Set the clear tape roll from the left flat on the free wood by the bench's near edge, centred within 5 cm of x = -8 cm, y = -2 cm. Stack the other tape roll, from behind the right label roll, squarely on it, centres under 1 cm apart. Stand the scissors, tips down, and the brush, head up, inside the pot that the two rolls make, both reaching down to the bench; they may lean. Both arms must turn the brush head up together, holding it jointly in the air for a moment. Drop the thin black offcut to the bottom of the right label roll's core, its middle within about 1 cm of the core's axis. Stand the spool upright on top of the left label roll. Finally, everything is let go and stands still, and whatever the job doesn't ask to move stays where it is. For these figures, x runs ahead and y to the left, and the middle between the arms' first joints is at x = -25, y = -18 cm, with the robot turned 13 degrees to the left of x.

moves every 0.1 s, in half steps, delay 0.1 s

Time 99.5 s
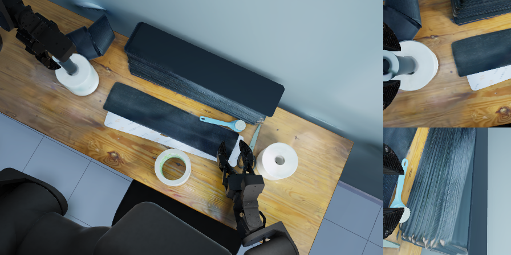C579 R528765292490541591599514505045e565703161 L408737343507600495441500419039e365650274

R513506515494520506500e460518501
R515504512496518506500
R516510511491518505500
R510506511493512504500
R511498513497510503500
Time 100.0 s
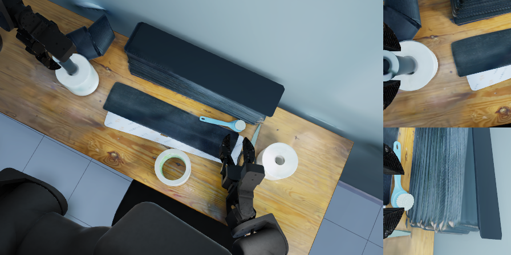C579 R531768296504548587597520484045e556708163 L408737343507600495441500419039e365650274

R513502513496512501500
R509502509496510501500
R509504508496508501500
R511504507496508501500
R509502508498508501500
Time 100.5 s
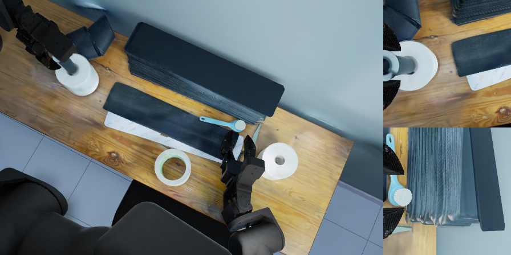C579 R533769298511552585595520475045e553710165 L408737343507600495441500419039e365650274

R509502508498508501500
R509504508496508501500
R508500506
R506498504
R505498503
